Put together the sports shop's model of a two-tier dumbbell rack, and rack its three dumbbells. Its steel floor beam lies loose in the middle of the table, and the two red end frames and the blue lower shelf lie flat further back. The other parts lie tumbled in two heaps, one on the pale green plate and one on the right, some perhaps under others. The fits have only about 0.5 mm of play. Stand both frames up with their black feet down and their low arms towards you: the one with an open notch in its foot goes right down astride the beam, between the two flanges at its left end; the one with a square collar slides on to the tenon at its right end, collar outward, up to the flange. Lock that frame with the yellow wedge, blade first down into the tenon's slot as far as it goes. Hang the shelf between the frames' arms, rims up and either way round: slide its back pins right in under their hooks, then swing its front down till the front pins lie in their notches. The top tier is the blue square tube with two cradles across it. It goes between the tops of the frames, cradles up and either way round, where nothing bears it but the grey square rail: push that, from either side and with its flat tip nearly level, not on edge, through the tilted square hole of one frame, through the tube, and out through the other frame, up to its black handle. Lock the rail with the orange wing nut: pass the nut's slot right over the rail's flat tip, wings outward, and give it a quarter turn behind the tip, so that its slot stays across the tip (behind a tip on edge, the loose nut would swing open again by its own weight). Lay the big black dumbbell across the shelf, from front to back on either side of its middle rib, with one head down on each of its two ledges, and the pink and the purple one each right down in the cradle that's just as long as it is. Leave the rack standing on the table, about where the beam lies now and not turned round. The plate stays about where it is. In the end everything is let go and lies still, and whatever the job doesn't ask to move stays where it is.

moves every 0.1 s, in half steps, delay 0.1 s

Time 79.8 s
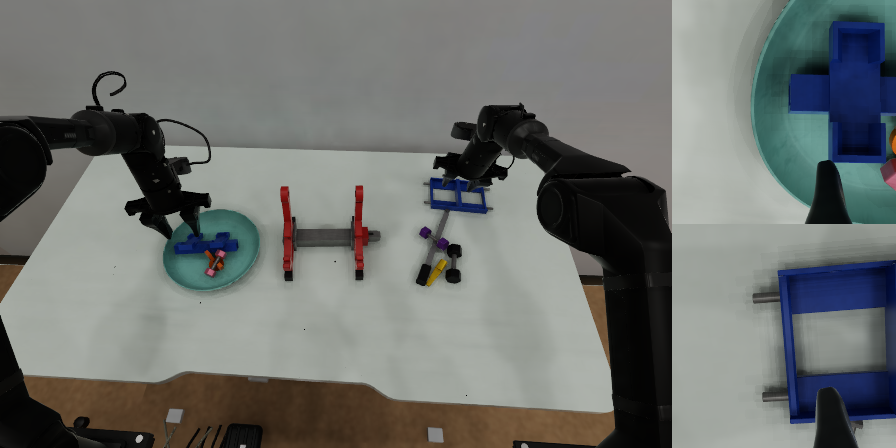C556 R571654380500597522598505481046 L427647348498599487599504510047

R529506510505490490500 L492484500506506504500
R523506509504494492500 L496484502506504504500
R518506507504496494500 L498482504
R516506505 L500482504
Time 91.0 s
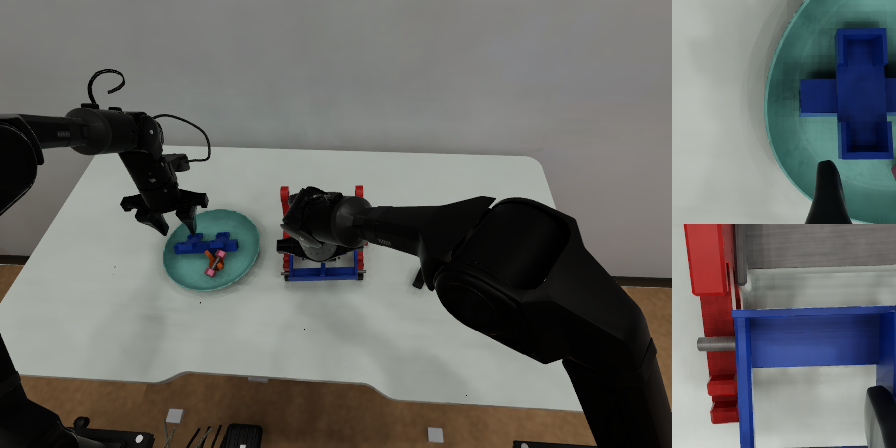C556 R497650333505596528600495499008 L426645349495599491600506506047

R502510504
R500510502
R498506496498500498493
R493504490
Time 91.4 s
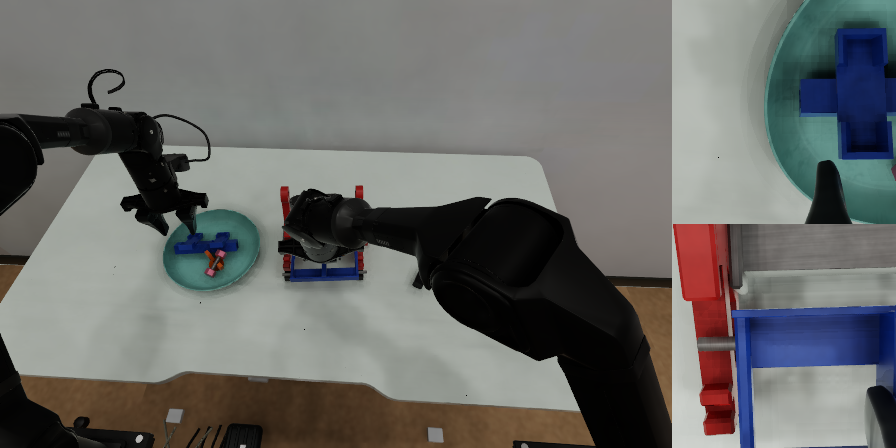C556 R497651334506596528600494500008 L426645349495599491600506506047

R491502490
R491502490
R490502495498500502493
R488500497498500504493
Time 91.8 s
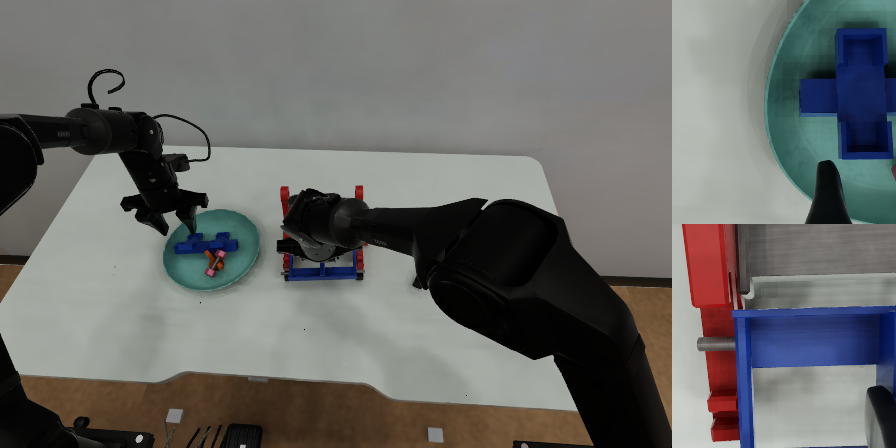C556 R496652335505596529600495500008 L426645349495599491600506506047

R494500498498500506493
R496498498498500508493
R498500498498498508493
R498502498499498510493
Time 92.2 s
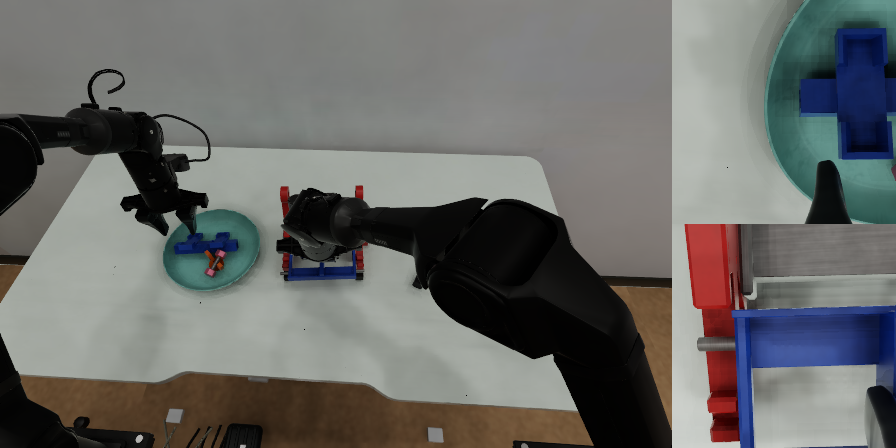C556 R496652335504596528600496500008 L426645349495599491600506506047

R498502502498500508493
R498502506498500506493
R500500508498502502493
R503500510
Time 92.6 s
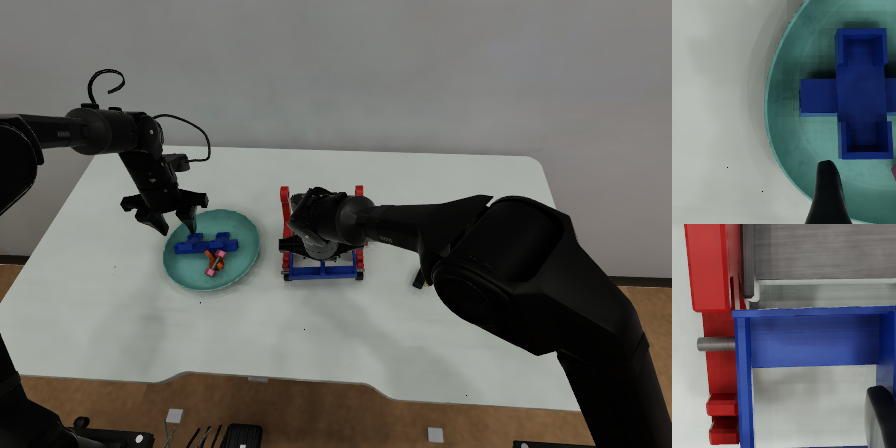C556 R496652336501596528600498502008 L426645349495599491600506506047

R503498512
R505498510
R503498510
R503498510
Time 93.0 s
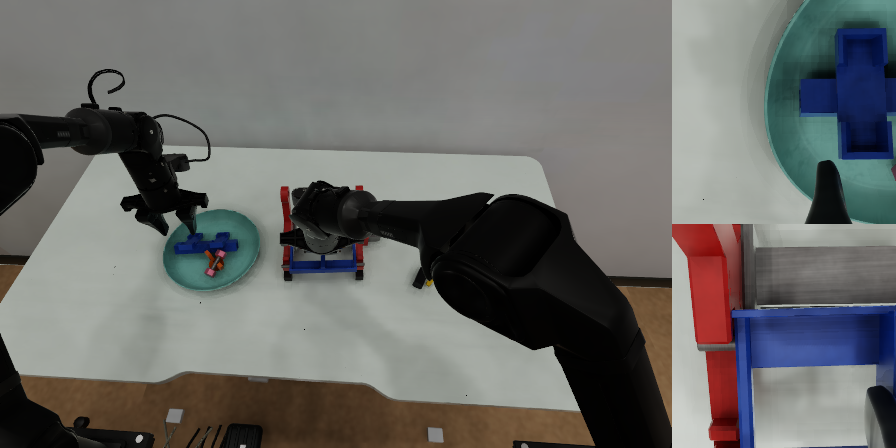C556 R496652339500596529600499502008 L426645349495599491600506506047

R502500504
R502500504498504500493
R500500506500504502493
R498498506502504502493
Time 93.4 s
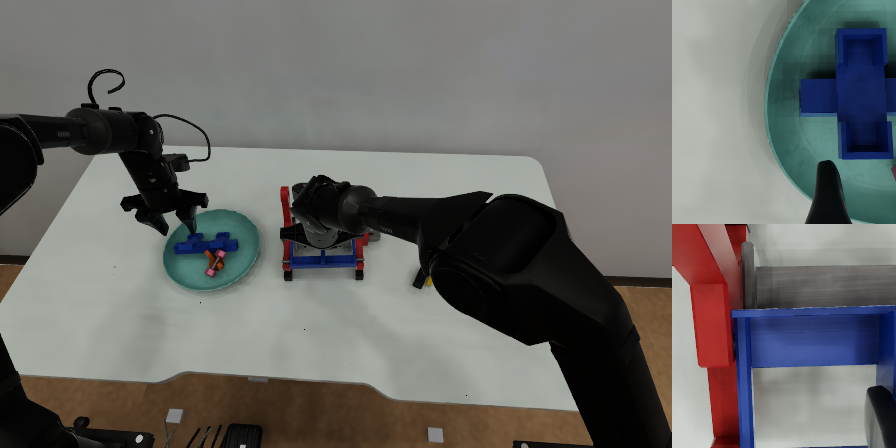C556 R496652341500596529600499502008 L426645349495599491600506506047

R496494506506504502493
R494492508508504504493
R492494506514502505493
R492494504520502505493
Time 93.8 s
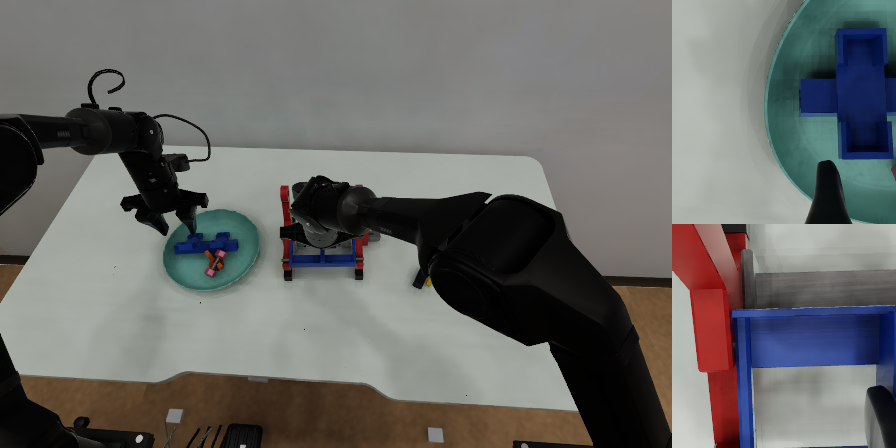C556 R496651341501595531600499500008 L426645349495599491600506506047

R492496504524502507493
R492494502524502507493
R494498500518500505493
R498500500514498501493
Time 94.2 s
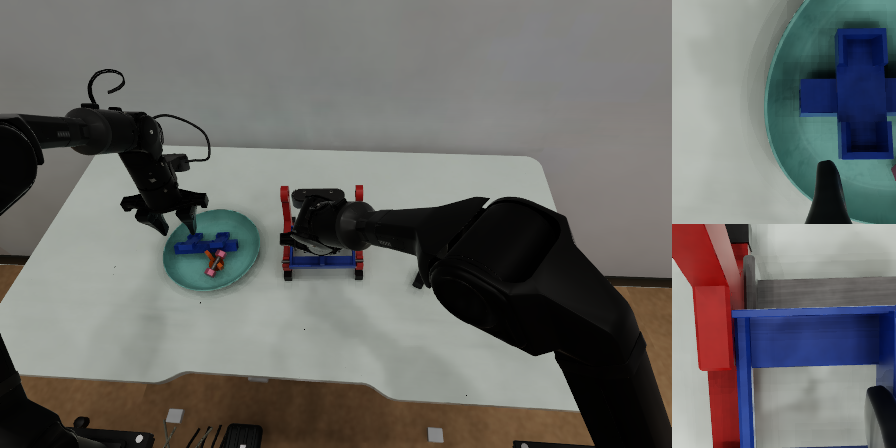C556 R496652341500591541600500500008 L426645349495599491600506506047

R500502498510498499493
R500500498508498500493
hold
hold
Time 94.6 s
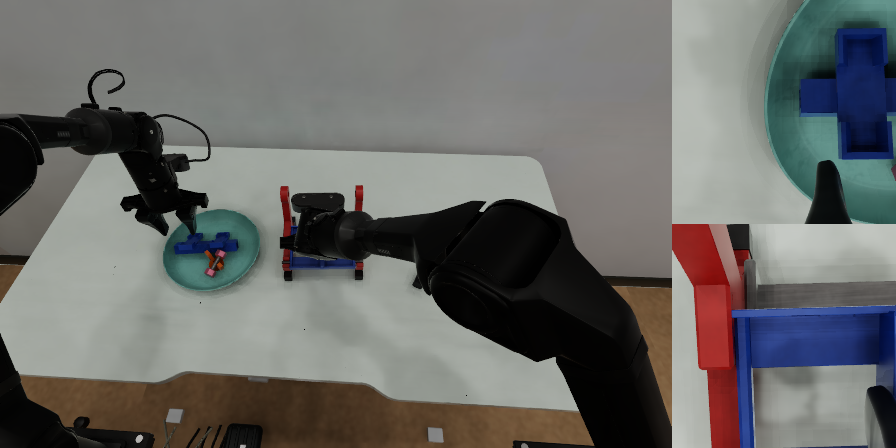C556 R496653341500589546600500500008 L426645349495599491600506506047

hold
hold
hold
R500496498500500500516
R500494498500502498516
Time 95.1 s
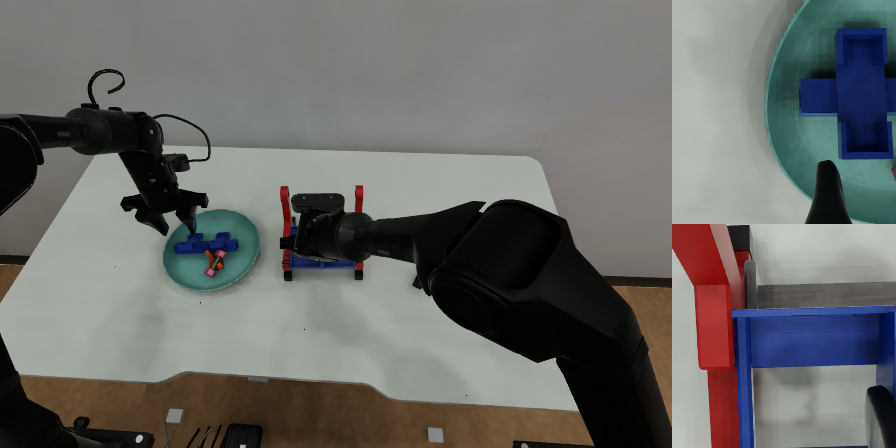C556 R496653341500588547600500500009 L426645349495599491600506506047

R503486490500500498512
R507476480498500498500
R524460469498502502500
R538446458498504506500
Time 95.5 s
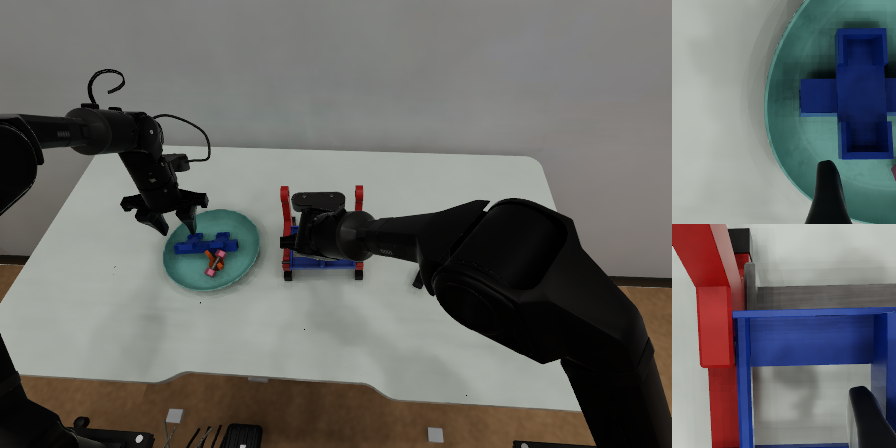C556 R497651341500588547600500501022 L426645349495599491600506506047

R558458459499506510500
R572476466499508514500
R581490474499508516500
R587498475497510516500
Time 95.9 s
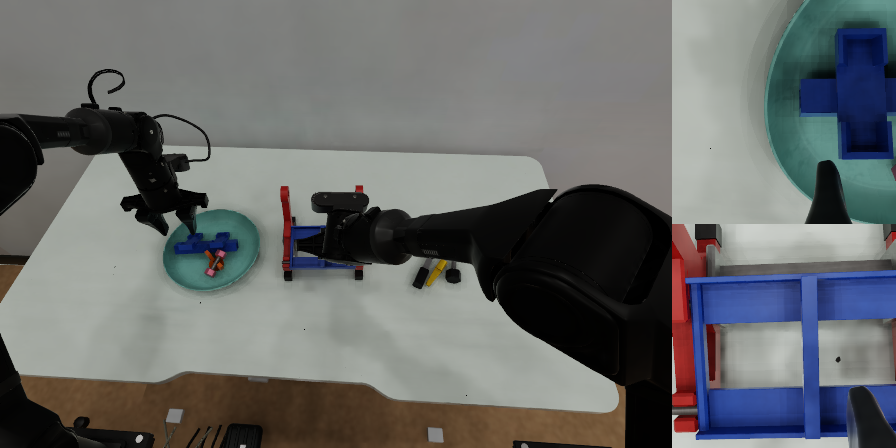C556 R506645335497588547600504500022 L426645349495599491600506506047

R585498475497508518500
R583500473497508518500
R580504470495508518500
R580506466491508519500
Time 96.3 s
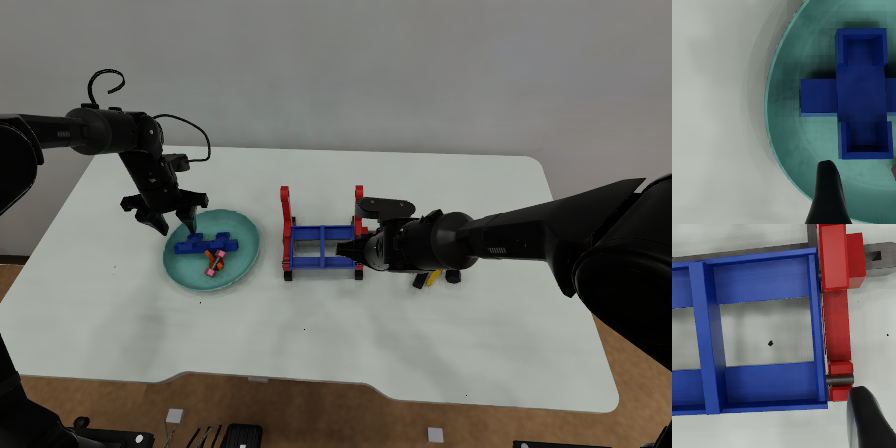C556 R520645331490589545599513496022 L426645349495599491600506506047

R578508464489506519500
R580510470489506519500
R581514478491508521500
R565512484493508516500
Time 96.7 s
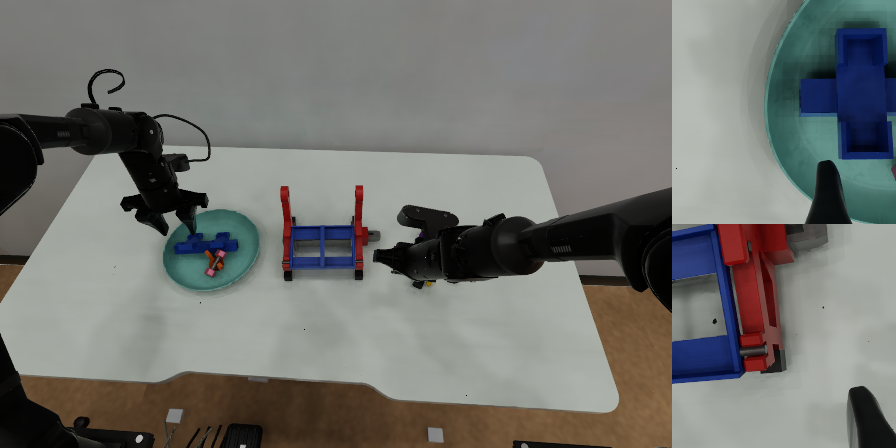C556 R533647326483590541597523492022 L426645349495599491600506506047

R566512496497506516500
R570514506499508516500
R579518512499510518500
R581524512495510520500
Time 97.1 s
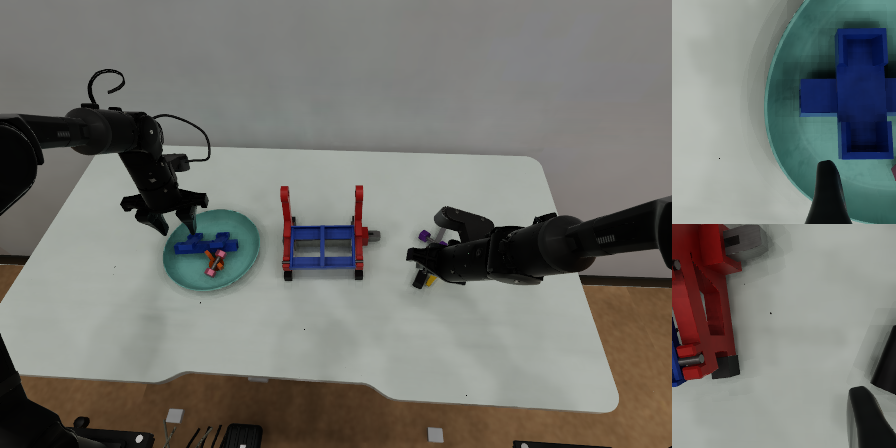C556 R545649327475588540594532488022 L426645349495599491600506506047

R579528510491506521500
R571526508491504521500
R550518507493504516500
R537516510495504514500
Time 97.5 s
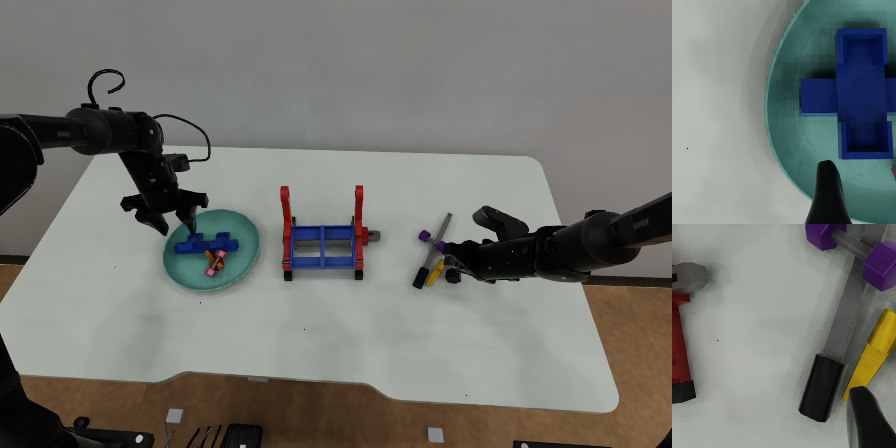C556 R557653329468586539590541484022 L426645349495599491600506506047

R529516512495504512500
R527516515495504512500
R525514513495504510500
R521512509494506508500
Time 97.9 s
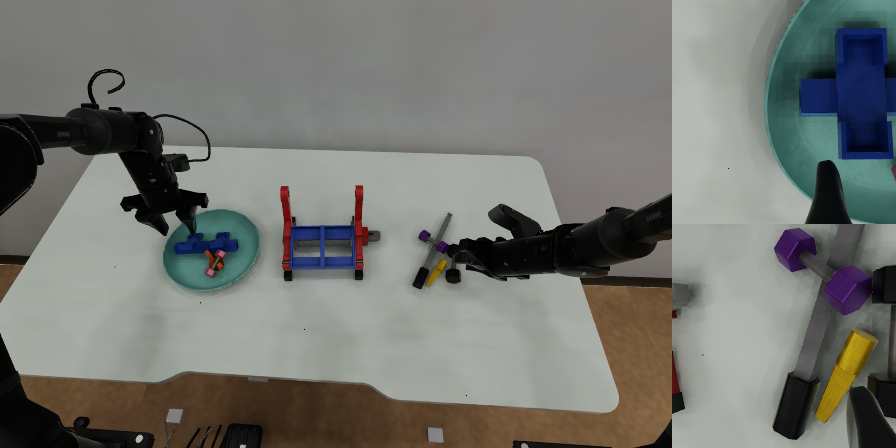C556 R562655331462585538587546483022 L426645349495599491600506506047

R516510507494506506500
R514510505494504506500
R514510505496504506500
R514510505496504506500
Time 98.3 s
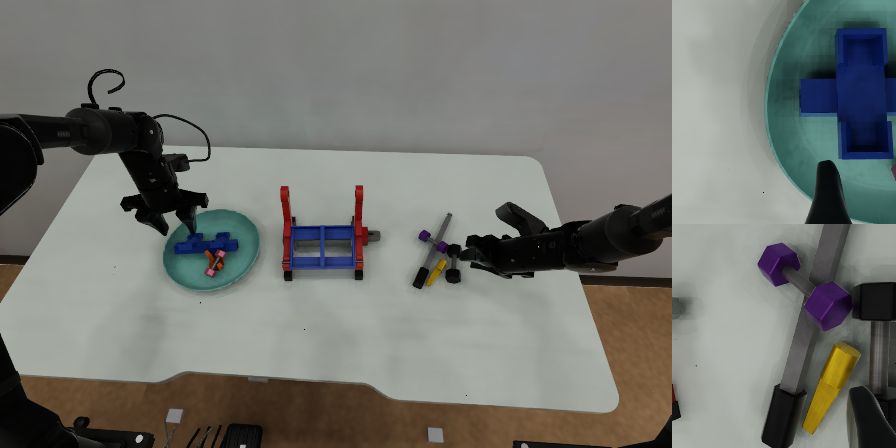C556 R565656333460584537585549482022 L426645349495599491600506506047

R512508505496504506500
R506506504496504504500
R502506500496504502500
R500506498
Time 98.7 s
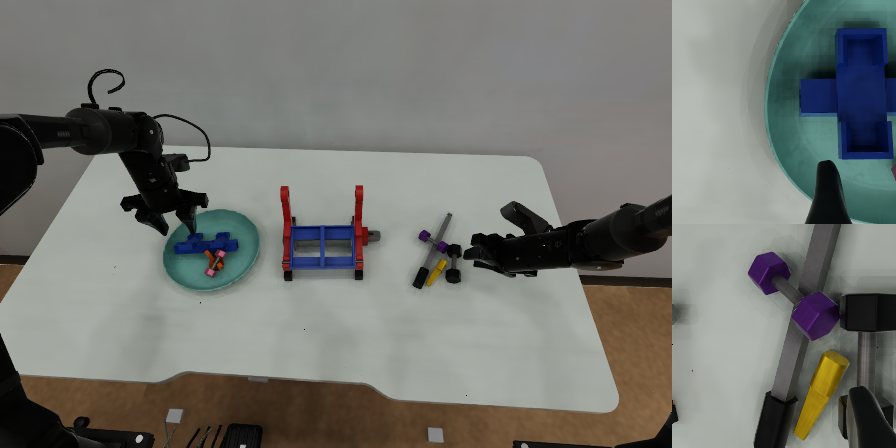C556 R567656334458583536584550481022 L426645349495599491600506506047

R500506498
R500504500
hold
hold
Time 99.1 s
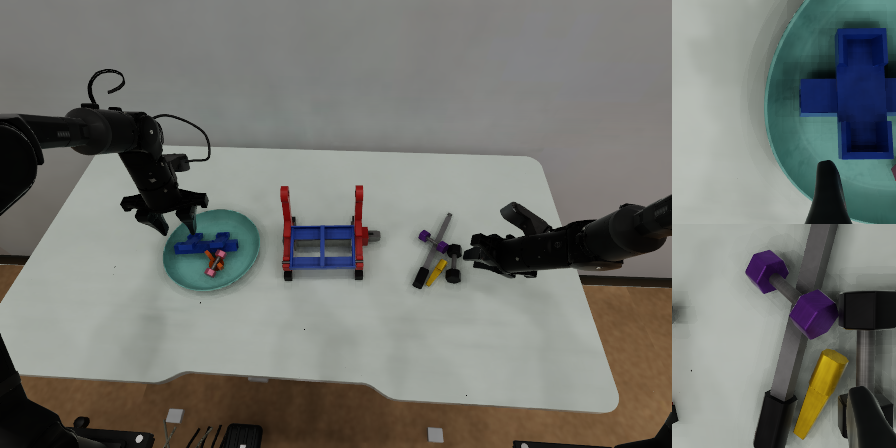C556 R567657334458584536584551480022 L426645349495599491600506506047

hold
R492518506500502498494
R487530513500502496494
R483536515
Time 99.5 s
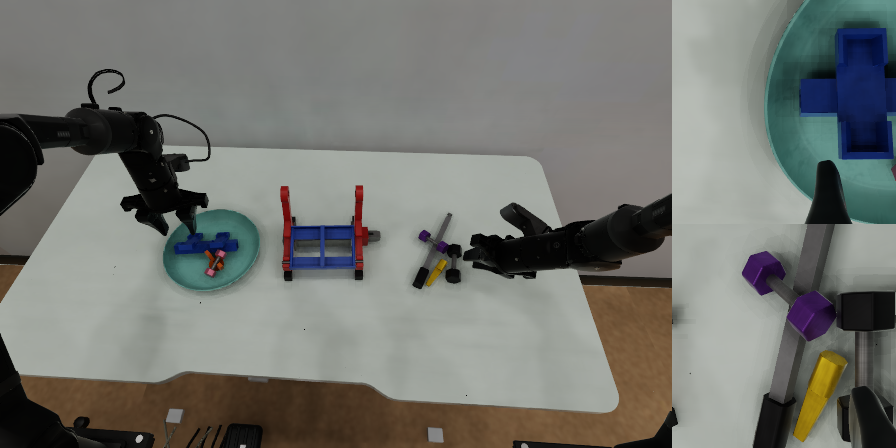C556 R567658334458584535583551478019 L426645349495599491600506506047

R487526513
R491522511
R493520510
R493518510
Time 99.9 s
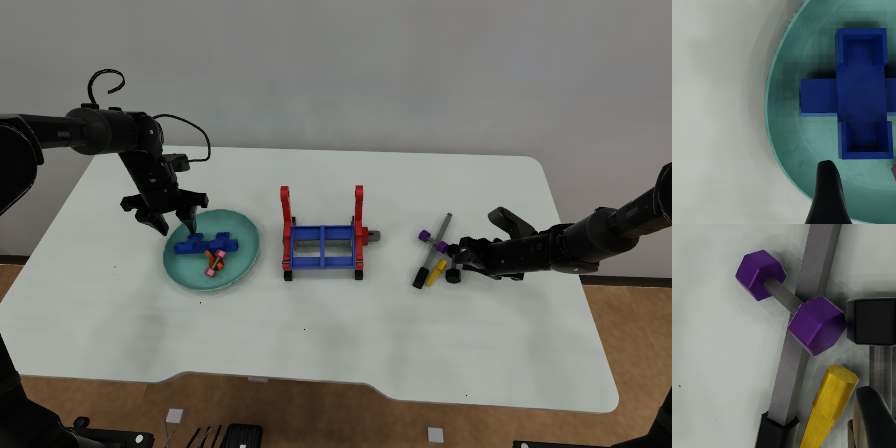C556 R564663335459584535584550478017 L426645349495599491600506506047

R492516508
R490514509
R492514508
R492516508
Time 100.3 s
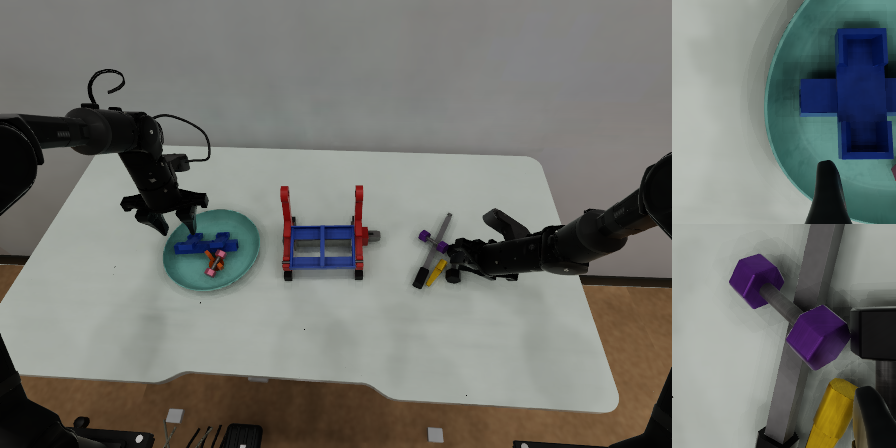C556 R563666337459584535584550478017 L426645349495599491600506506047

R496510506
R498506504
hold
hold
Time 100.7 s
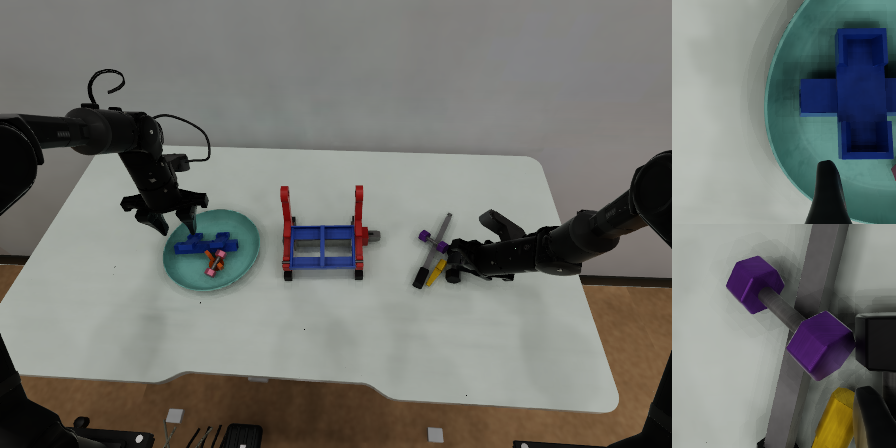C556 R562667337459584535584550478017 L426645349495599491600506506047

R500500500502498500483
R500500500502498500483
R500502500500498500491
R498502500500500500491
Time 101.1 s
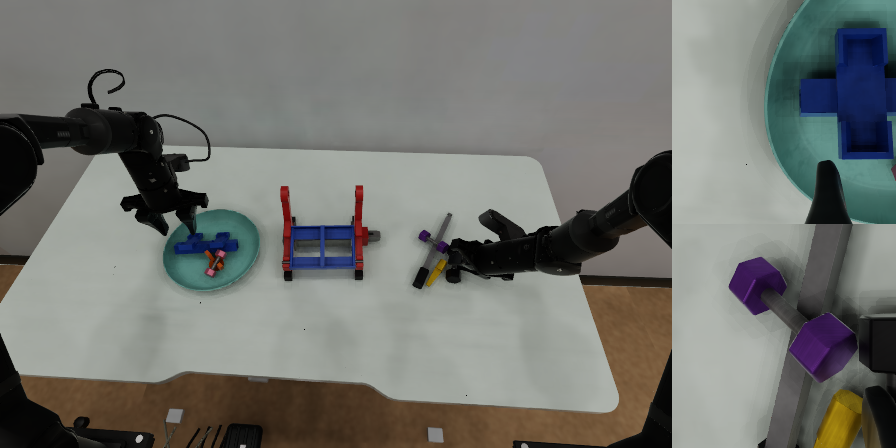C556 R562667337459584536584550478010 L426645349495599491600506506047

R498502500500500500491
R500500500
hold
hold
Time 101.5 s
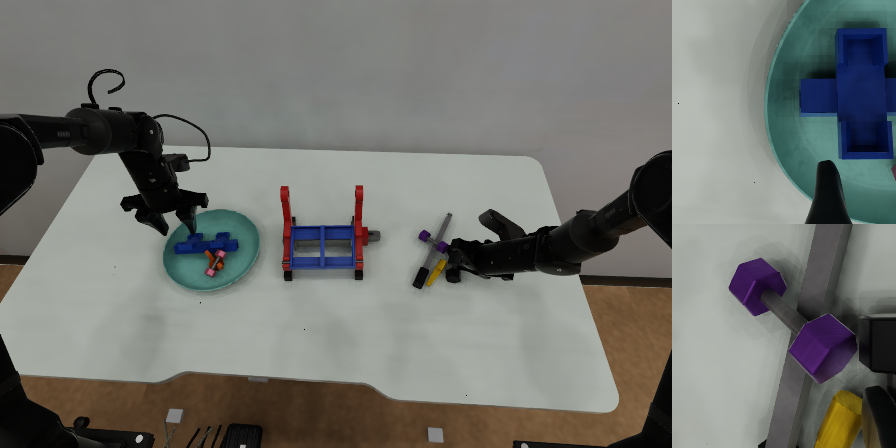C556 R562667338459584536584550478010 L426645349495599491600506506047

hold
R502476496
R504452494
R474424495508496500491
R444398501518492499491
R422408508524490499491
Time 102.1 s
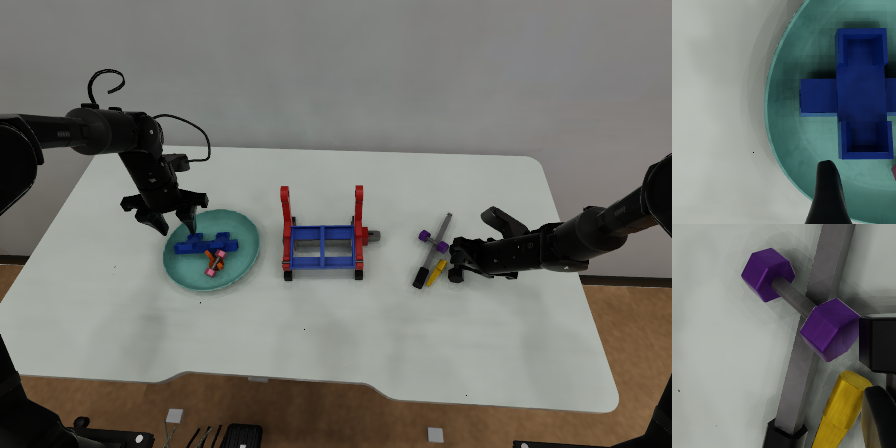C556 R561662336460585535585548480010 L426645349495599491600506506047

R412426511524490501491
R418442510522492501491
R420450510522492501491
R418450510522492501491
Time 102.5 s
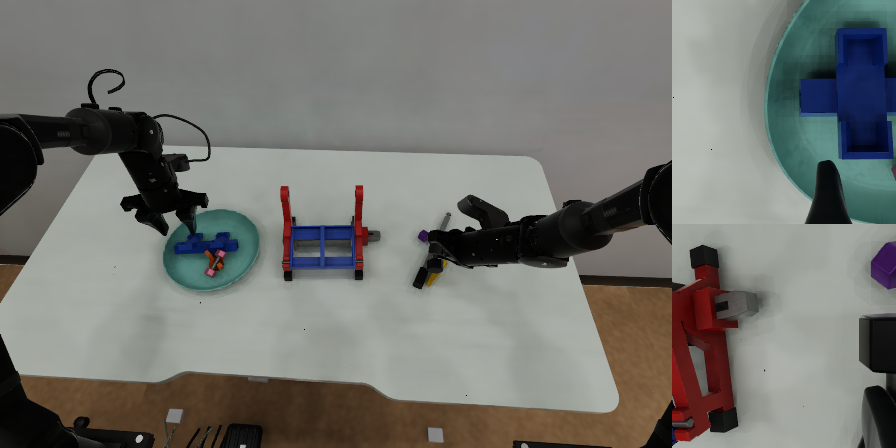C556 R547653337459581541587549491010 L426645349495599491600506506047

R418450510522494501491
R417450513522494503491
R415452515522494503491
R413450519520496503491
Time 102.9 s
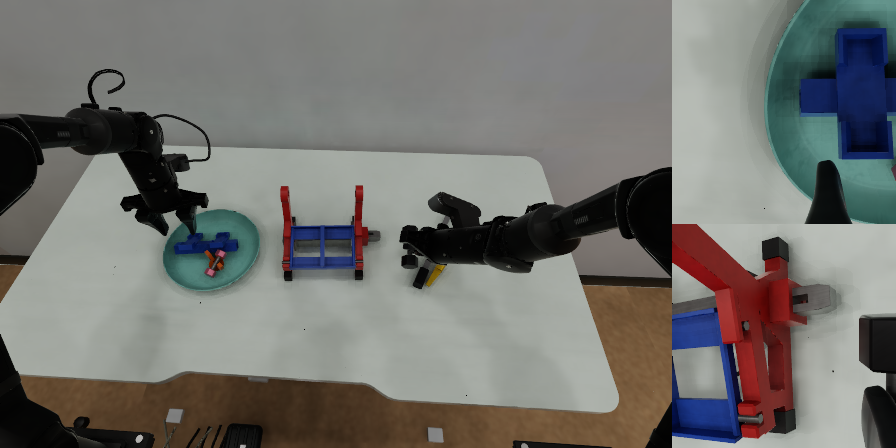C556 R535649338458578546588547500010 L426645349495599491600506506047

R439456519516498503491
R435458520516498505491
R427460518516498505491
R417462517518496505491
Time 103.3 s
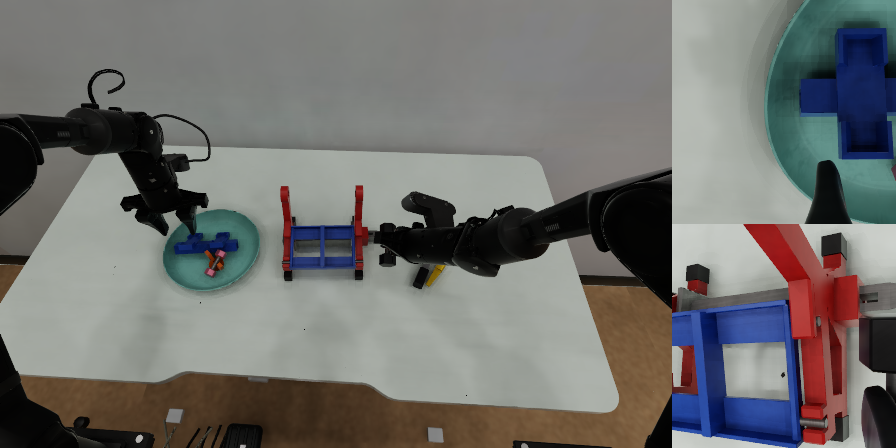C556 R524647338458576549589546505010 L426645349495599491600506506047

R409464515516496505491
R407468513516496505491
R409470513514496503491
R408470511514496505491
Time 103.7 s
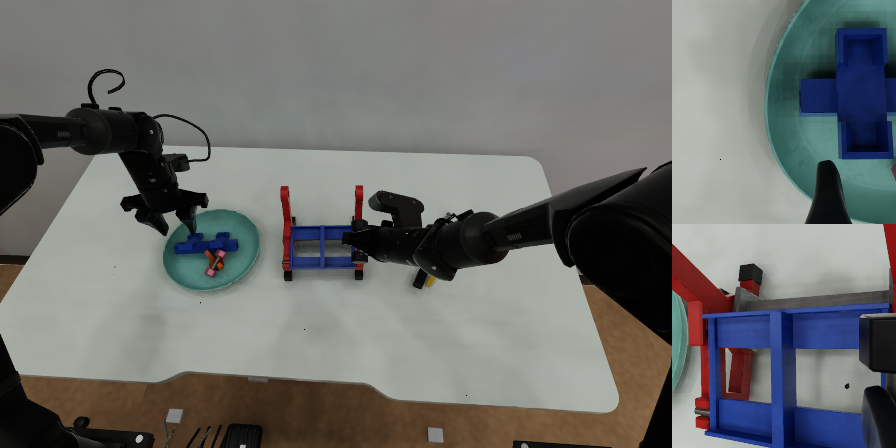C556 R510646339457574552589544511010 L426645349495599491600506506047

R410470509514496505491
R416470509512496505491
R434470510510498505491
R447474513510500507491
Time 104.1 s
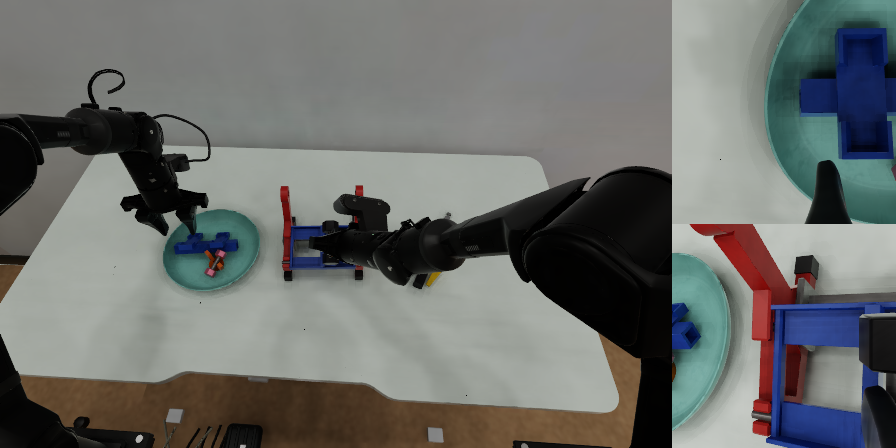C556 R497646339456572553589543516010 L426645349495599491600506506047

R455478514510500507491
R457480516510500507491
R461478516510500507491
R465474516510500507491
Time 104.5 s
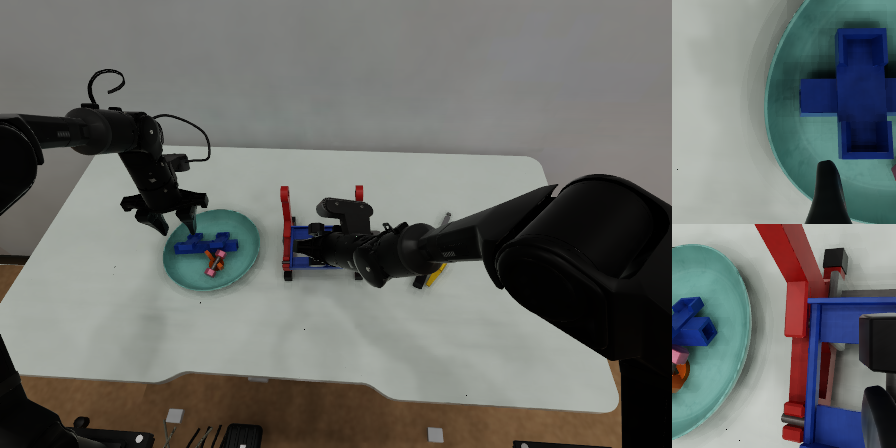C556 R491647339455572553589542518010 L426645349495599491600506506047

R473472516508500508491
R481476517508502508491
R485480519508502508491
R487484519508502508491
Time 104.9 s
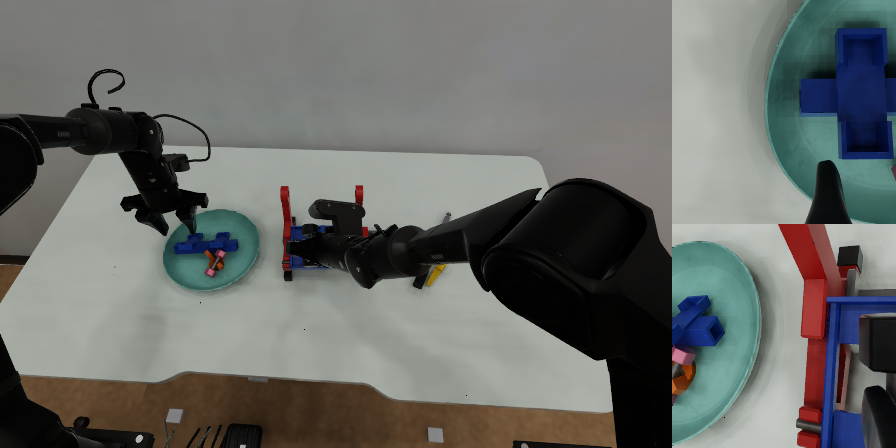C556 R489648339455572553589541519010 L426645349495599491600506506047

R487484521509502510491
R487474521511502509491
R489474521509502510491
R491474519508500508491
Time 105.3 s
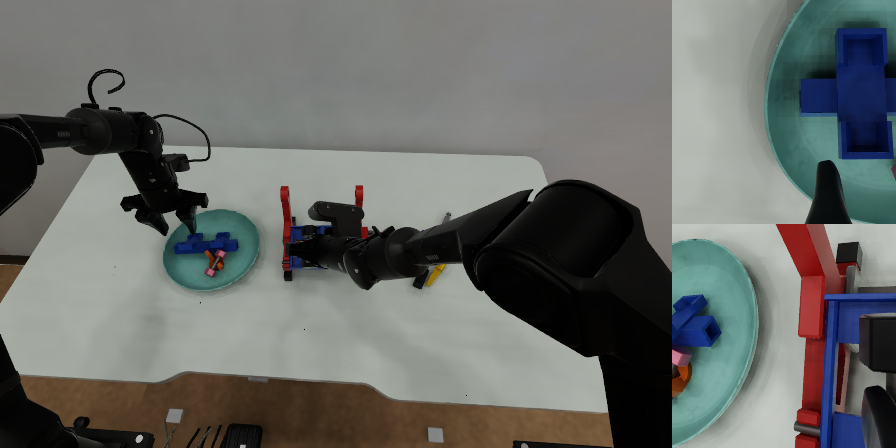C556 R488650339455572553589542518010 L426645349495599491600506506047

R491476519508502508491
R491476517508502508491
R491476517508502508491
R493478514508502508491
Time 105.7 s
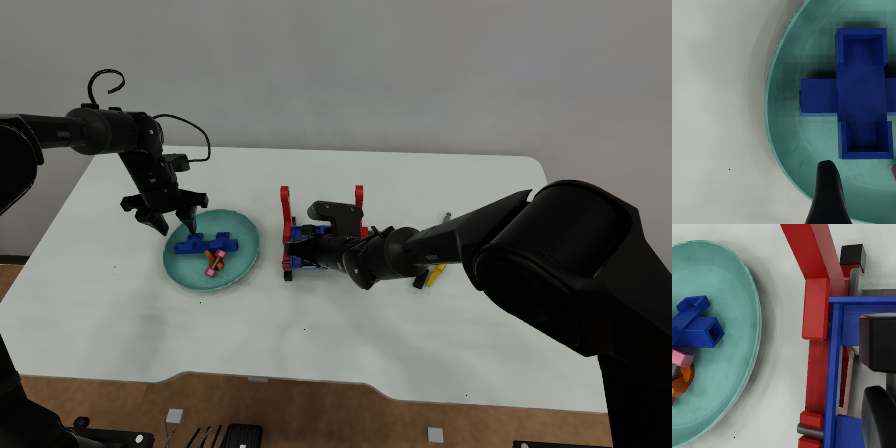C556 R488649340455571554589542519010 L426645349495599491600506506047

R495480510506502506491
R494484508504502506491
R496488504
R498490502
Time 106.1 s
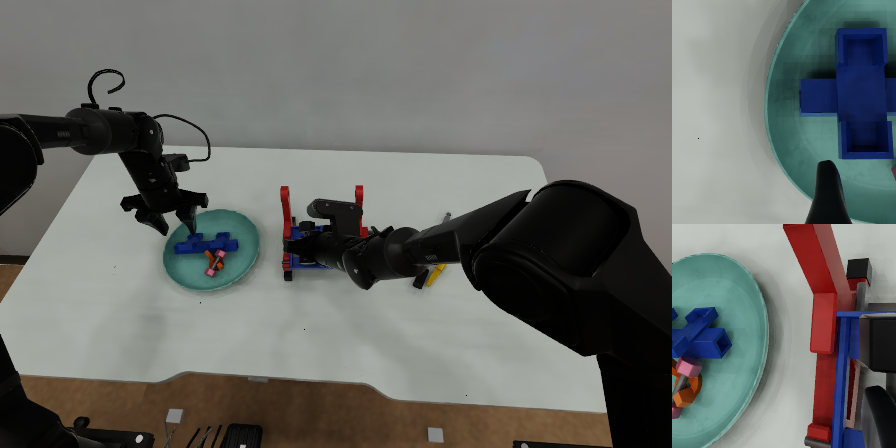C556 R487648341454569556588543520010 L426645349495599491600506506047

R498492502
R500494502
R500494500
R500494500
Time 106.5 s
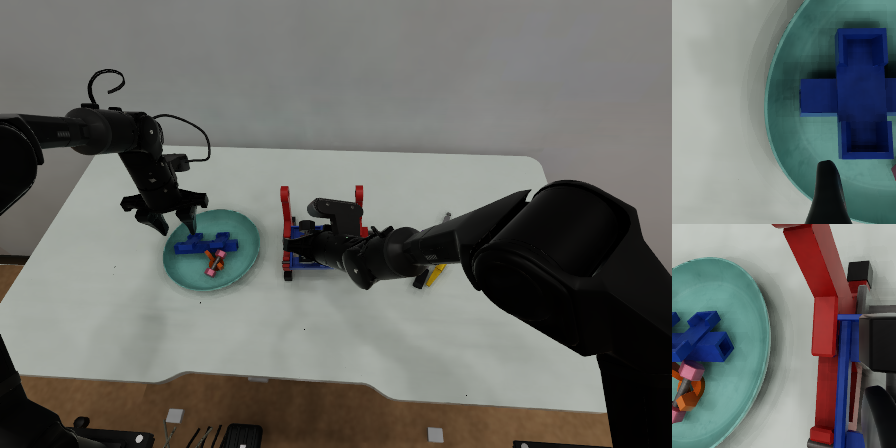C556 R487648341453568556588544519010 L426645349495599491600506506047

R500496500
hold
hold
hold
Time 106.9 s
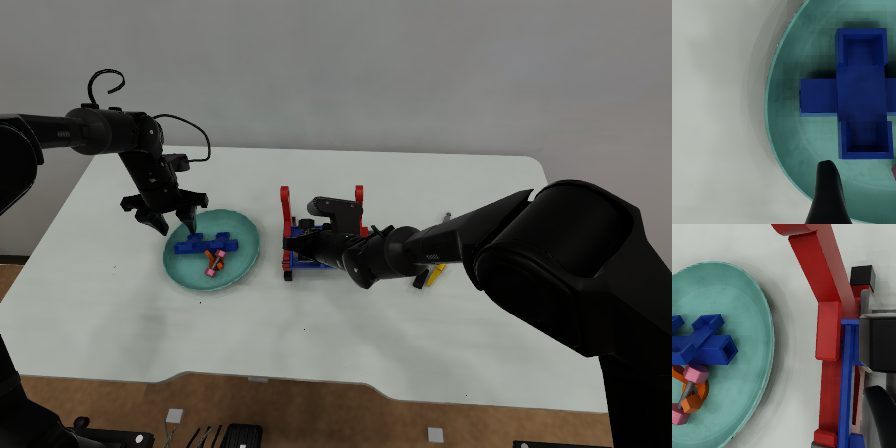C556 R487647341453568557587544519010 L426645349495599491600506506047

R500508496494498500491
R500514494488498503491
R502518496486498505491
R504520498486498505491
R504522500488498503491
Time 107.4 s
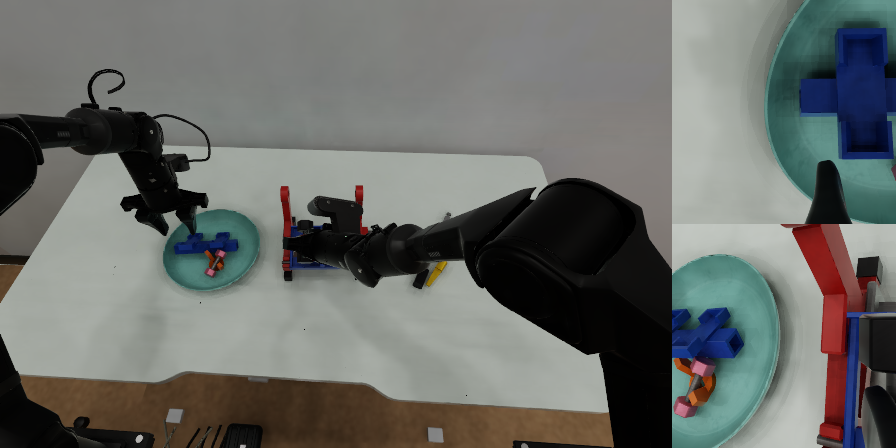C556 R486647341450568553586548519010 L426645349495599491600506506047

R504524502490498501491
R504520494494498498491
R503516488498498498491
R503516484
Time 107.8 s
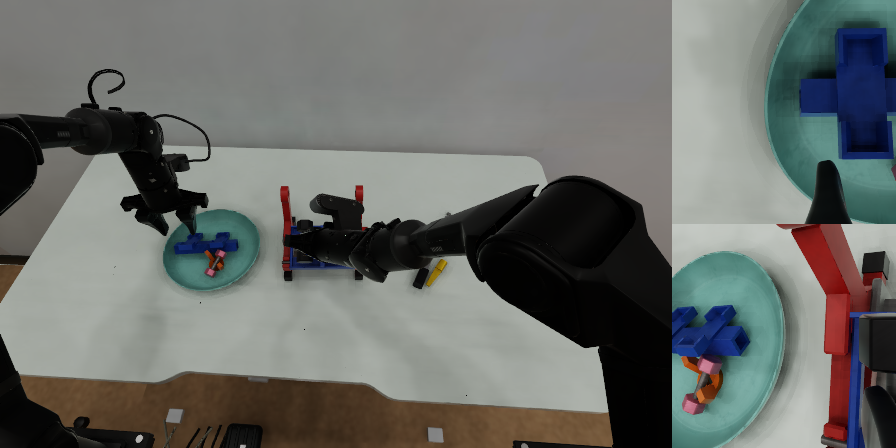C556 R486648341448568551584551519010 L426645349495599491600506506047

R505518480498500496491
R505522486492502496491
R505526488486502497491
R506526494482502495491
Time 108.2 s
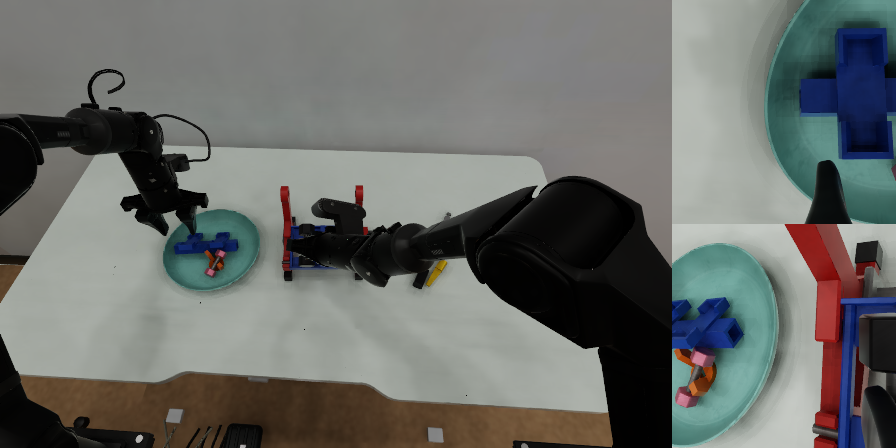C556 R486649339448569550585550518010 L426645349495599491600506506047

R508528500482502495491
R508526506482500493491
R510526507484500493491
R513526509484502493491
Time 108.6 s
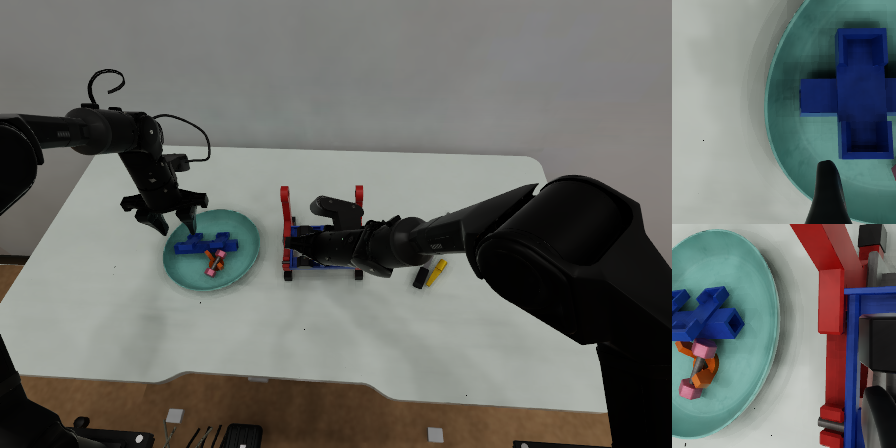C556 R486650339448573544584552515010 L426645349495599491600506506047

R513526509486502493491
R511524509488502495491
R509522512488502495491
R509520510492502494491
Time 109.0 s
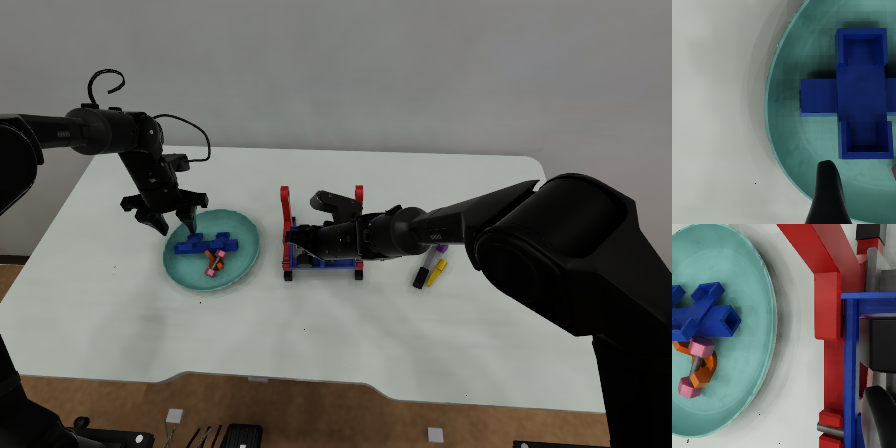C556 R485651340447576539584553512010 L426645349495599491600506506047

R508518506494504496491
R508518504
R508518506
R510516505
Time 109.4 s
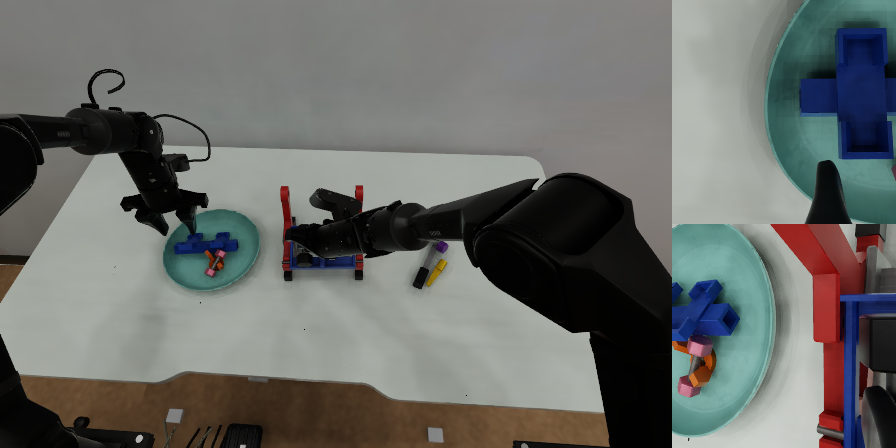C556 R485651340447577536584553511010 L426645349495599491600506506047

R510516505500504496491
R510516505
R510514505
R510514503
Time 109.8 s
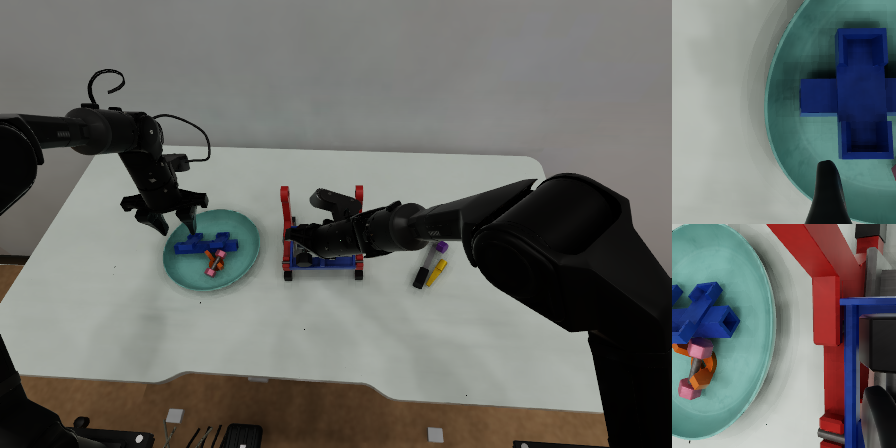C556 R485652340447577537584553510010 L426645349495599491600506506047

R508510500
R502502498
hold
hold
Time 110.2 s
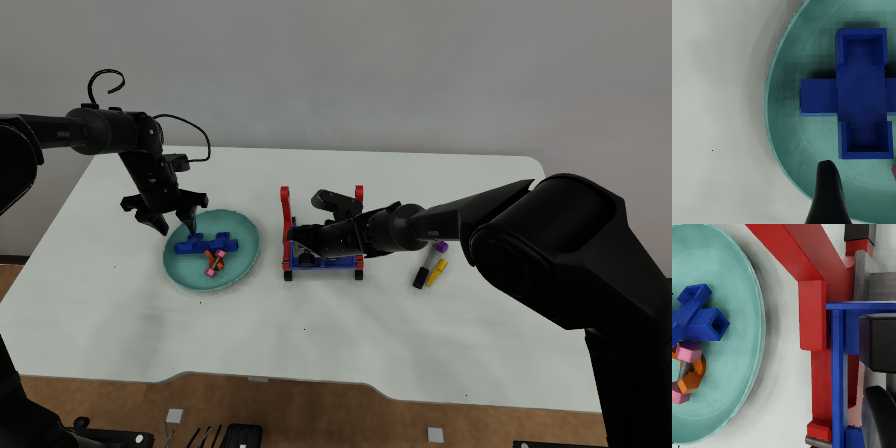C556 R486653341448577537585552510010 L426645349495599491600506506047

hold
R500504494498500500514
R500504492498498500508
R507490488498498500505
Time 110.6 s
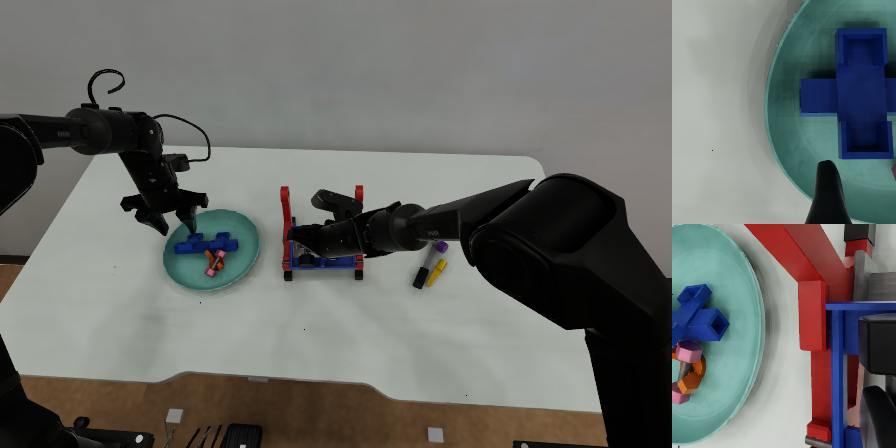C556 R486653341448577537585552510015 L426645349495599491600506506047

R515476481
R539462482500502498500
R560452491504508494500
R556462497504508494500
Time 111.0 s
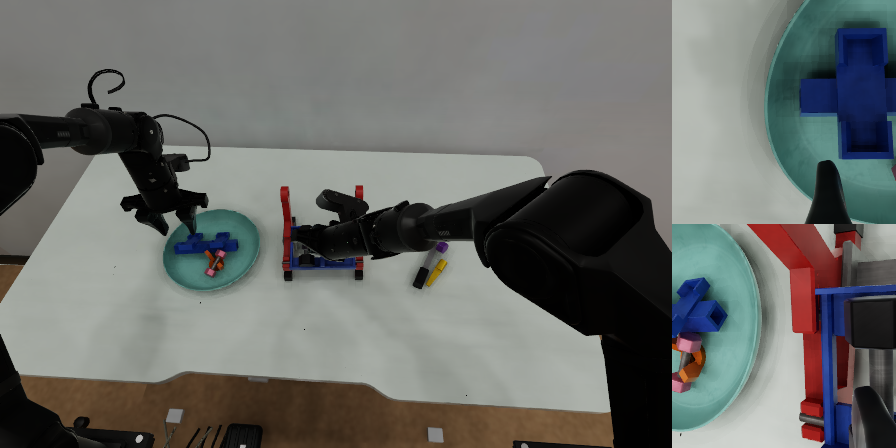C556 R490650338449578537585552508018 L426645349495599491600506506047

R565478510503512490500
R575492518503518486500
R587498523503522484500
R565498518503516488500
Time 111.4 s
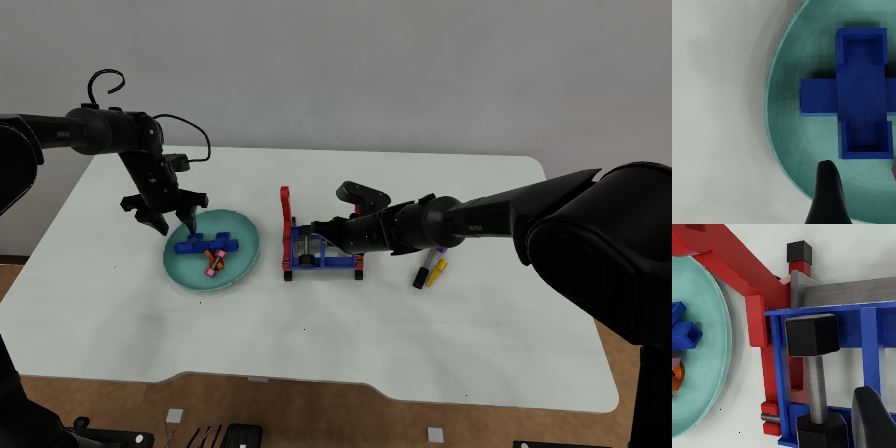C556 R500646340456580542588547503018 L426645349495599491600506506047

R565498514501516488500
R571500514501518486500
R587502515501522482500
R595504515497526480500
